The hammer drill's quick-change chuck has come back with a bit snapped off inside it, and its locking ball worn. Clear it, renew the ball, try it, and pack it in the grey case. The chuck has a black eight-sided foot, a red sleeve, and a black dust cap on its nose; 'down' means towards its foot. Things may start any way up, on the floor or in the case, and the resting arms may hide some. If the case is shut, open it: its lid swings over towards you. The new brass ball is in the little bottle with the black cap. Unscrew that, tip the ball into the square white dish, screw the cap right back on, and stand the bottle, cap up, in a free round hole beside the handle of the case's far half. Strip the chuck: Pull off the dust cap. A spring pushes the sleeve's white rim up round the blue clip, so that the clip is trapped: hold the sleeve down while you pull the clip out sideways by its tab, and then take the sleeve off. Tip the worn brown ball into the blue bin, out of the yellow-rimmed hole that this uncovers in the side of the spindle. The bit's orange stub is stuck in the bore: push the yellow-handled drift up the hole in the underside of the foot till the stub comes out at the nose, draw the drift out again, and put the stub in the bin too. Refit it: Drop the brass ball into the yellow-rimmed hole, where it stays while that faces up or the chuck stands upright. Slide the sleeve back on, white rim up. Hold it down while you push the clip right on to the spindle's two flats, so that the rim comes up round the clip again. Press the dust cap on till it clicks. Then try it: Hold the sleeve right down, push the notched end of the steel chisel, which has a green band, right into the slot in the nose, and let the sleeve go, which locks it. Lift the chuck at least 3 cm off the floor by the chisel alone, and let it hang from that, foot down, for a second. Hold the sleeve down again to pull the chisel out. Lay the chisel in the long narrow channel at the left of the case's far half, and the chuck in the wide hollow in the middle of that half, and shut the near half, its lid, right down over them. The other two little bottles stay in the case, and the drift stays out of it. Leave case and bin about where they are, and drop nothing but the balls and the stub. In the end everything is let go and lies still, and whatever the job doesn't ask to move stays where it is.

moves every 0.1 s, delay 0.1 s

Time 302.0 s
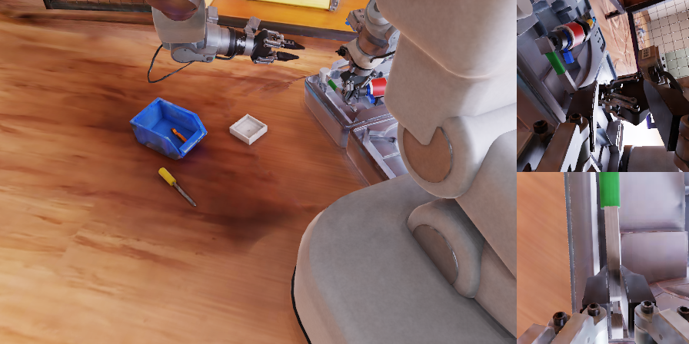C548 R560687481489596524592500540009e630551486 L529652489594528518532408476035e470568412

R500506501 L496500502
R499503500 Le500495503
R499501498 Le499495503
hold
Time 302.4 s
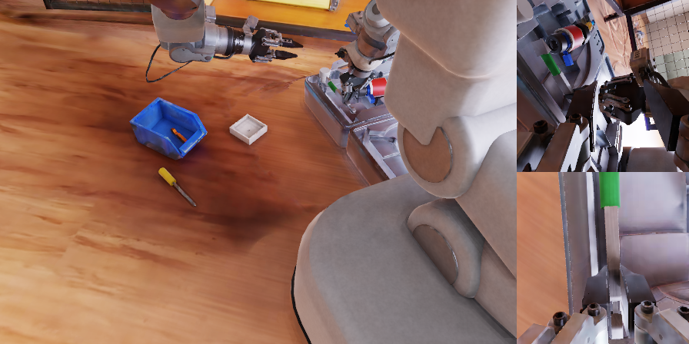C548 R560688481490596524592500539009e630552485 L528652490594528518532408476035e470568413

R500501498
R500501498
R499501498
hold
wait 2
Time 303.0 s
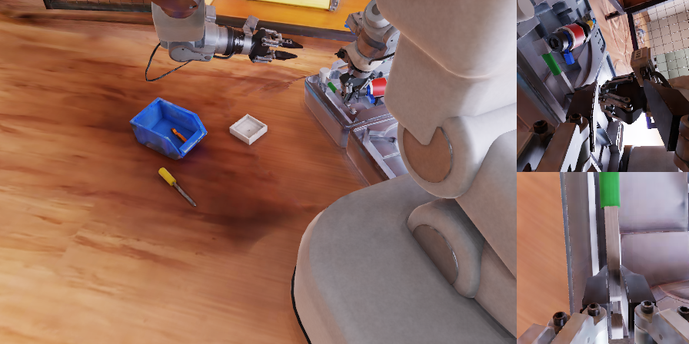C548 R560688481490596524592500539009e629553485 L528652490594528518532408476035e470568413

hold
R500509499
R500517499
R501518499
R502513501
R501511501
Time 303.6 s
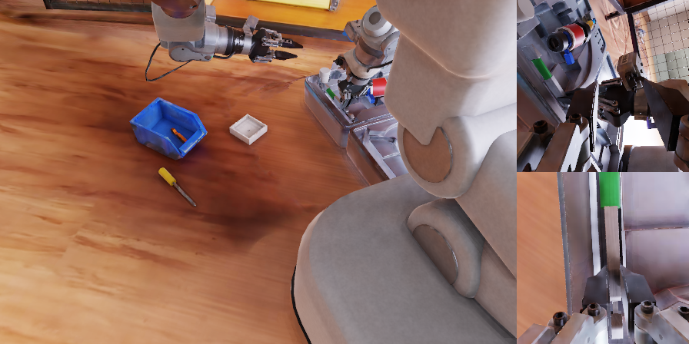C548 R560694480490597524592500539009e628556484 L528652490594528518532408476035e470568413

R501510501
R501509501
R501508501
R501508501
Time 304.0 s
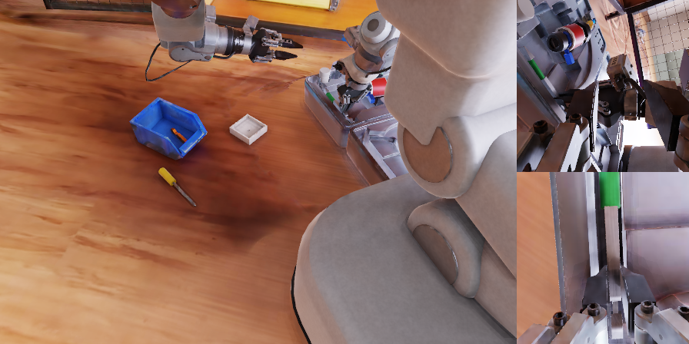C548 R560697480490597524592500539009e627558483 L528652490594528518532408476035e470568413

R501508501e502509497
R501506501e502508497
R501503500
hold
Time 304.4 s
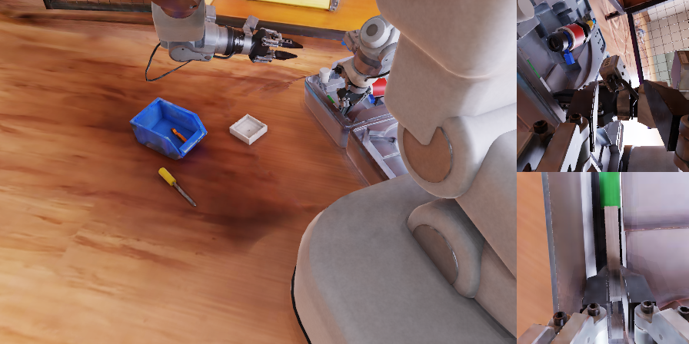C548 R560700481490597524592500539009e627561483 L528652490594528518532408476035e470568413

hold
hold
R499500499500501500514
R499500499500501500507
R499500499500500500505
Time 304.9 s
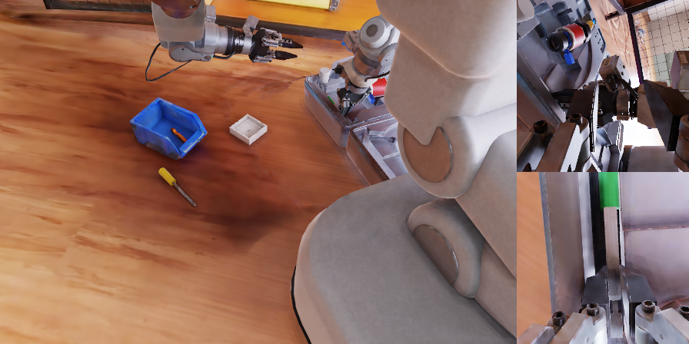C548 R561700481491597524592499539012e627561483 L528652490594528518532408476035e470568413

R498500498
R498500498
R498500498
R498480498
R498460498
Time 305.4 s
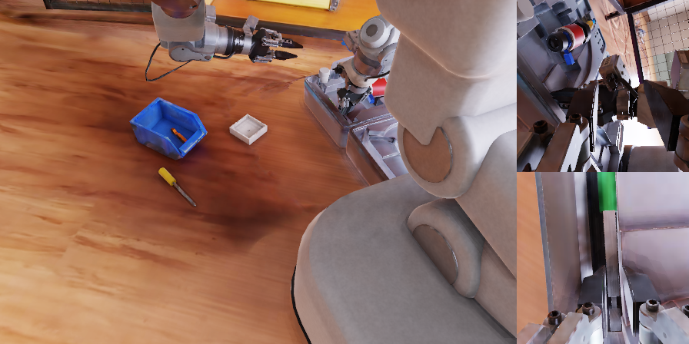C548 R560698480491597524592499539014e629559483 L528652490594528518532408476035e470568413

R509464492499493501500
R520478482497486501500e530480503
R524491482497489499500e524490500
R521492482497490499500
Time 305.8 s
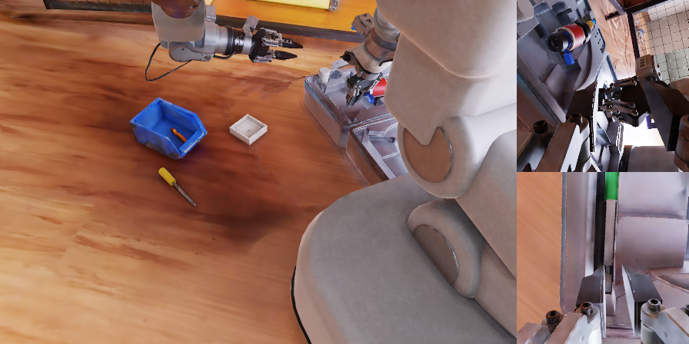C548 R565687476487597520586501550015e637551485 L528652490594528518532408476035e470568413

R523490478497485499500
R521493484497489499500
R522494483497489499500
R525493480497485500500
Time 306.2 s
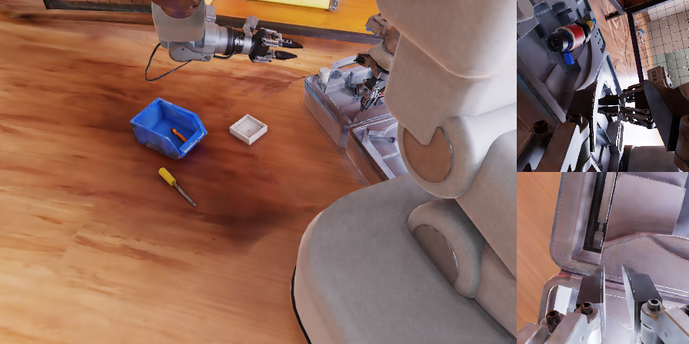C548 R572684469483598514575504566015e644546485 L528652490594528518532408476035e470568413

R522496484497490499500e519493497
R522498484497490499500e519495496
R524498479497485500500
R522499483497490498500
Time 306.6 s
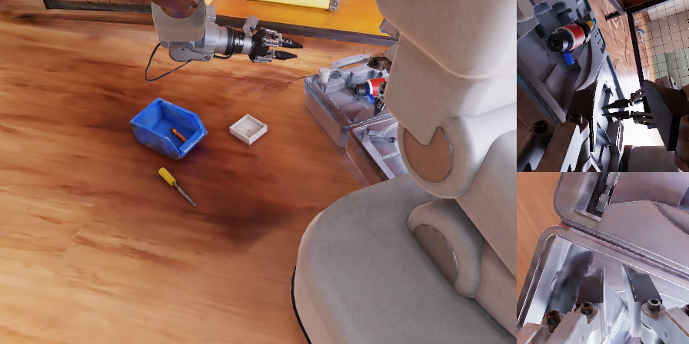C548 R581682460481598506560507579015e650542484 L528652490594528518532408476035e470568413

R521500484497490498500
R524499480497485500500
R522501484498490499500e513495496
R522501484497490499500e513496496
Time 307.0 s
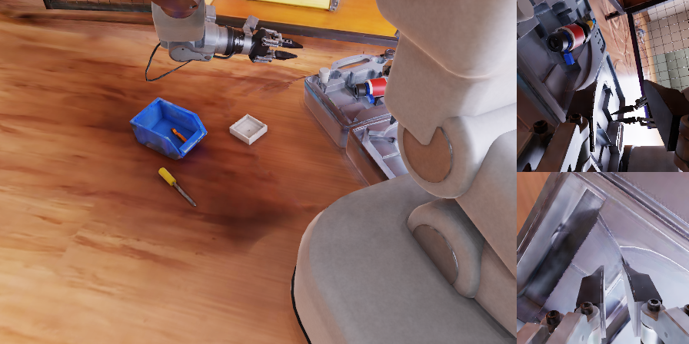C548 R588682454481598500548509587015e653539483 L528652490594528518532408476035e470568413

R524500479496485500500
R522501485498491498500
R521500485498491499500
R525500479497485500500
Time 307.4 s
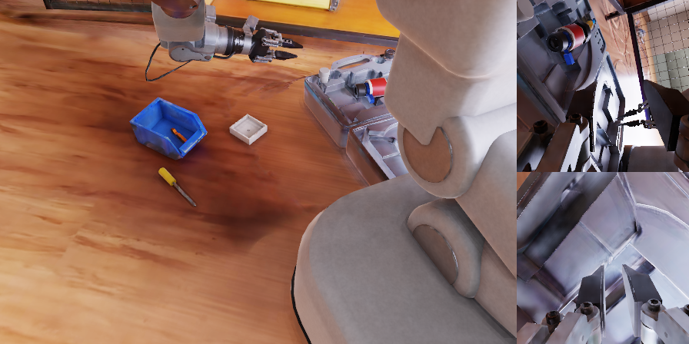C548 R595682447482598492530513594015e657537482 L528652490594528518532408476035e470568413

R523501484497490498500
R521500485497490498500
R524500481497485500500e506496498
R521500484497490499500e507498497
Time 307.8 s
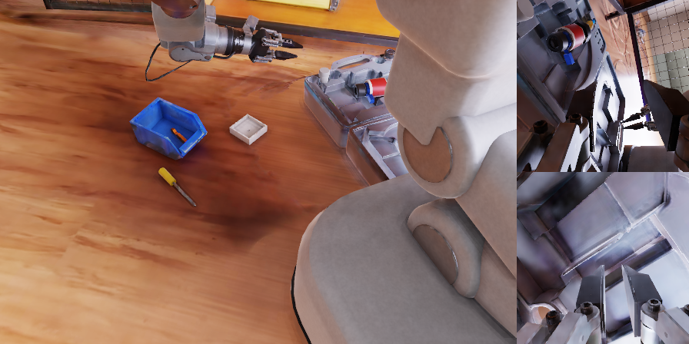C548 R603682440484598486514517598015e657535482 L528652490594528518532408476035e470568413

R521501484497490499500
R524502480497485500500
R520502484498490499500
R520503484498490499500
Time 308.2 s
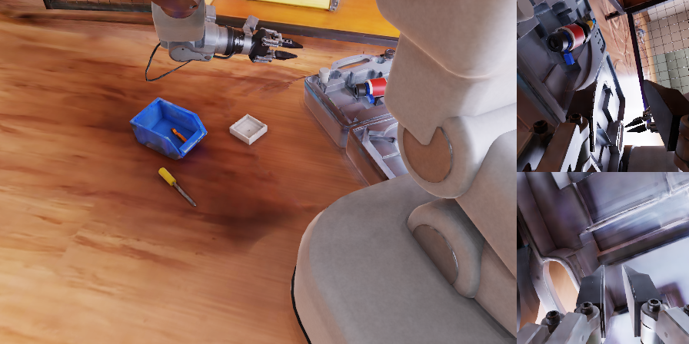C548 R612683433488597479497521598015e658534482 L528652490594528518532408476035e470568413

R524504479497485500500
R520503483497490499500
R519504485497491499500
R519506485497488500500e495506501
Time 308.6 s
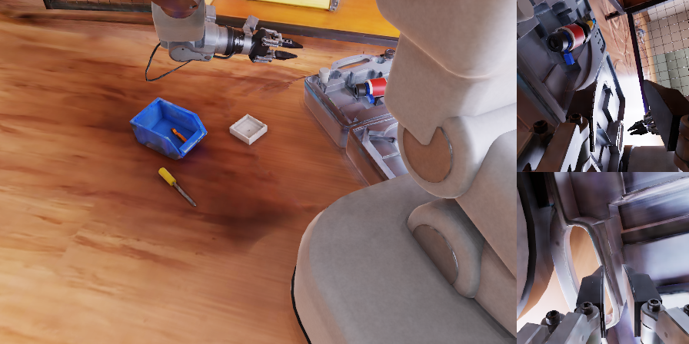C548 R619684425492596473478524595015e655535483 L528652490594528518532408476035e470568413

R522507484497489499500e495508501
R513504491499495499500
R510503493499496499500
R510504492499494499500
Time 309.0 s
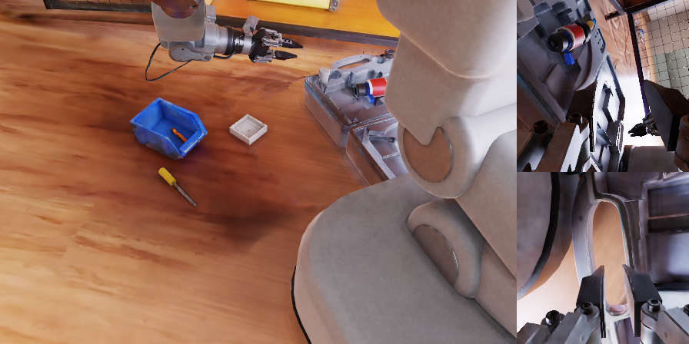C548 R625686421496595470468527591015e652537484 L528652490594528518532408476035e470568413

R511504492499494499500
R510504494499496500500
R509503495499497500500
R508503495499497499500
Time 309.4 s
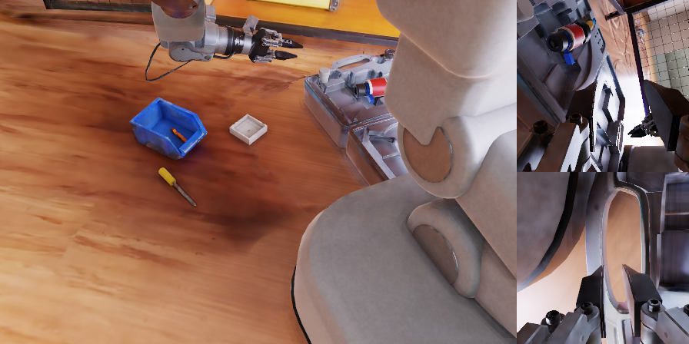C548 R628688418498595468462528588015e650538484 L528652490594528518532408476035e470568413

R507503495499496499500
R507503495499496500500
R507502496
R505501498
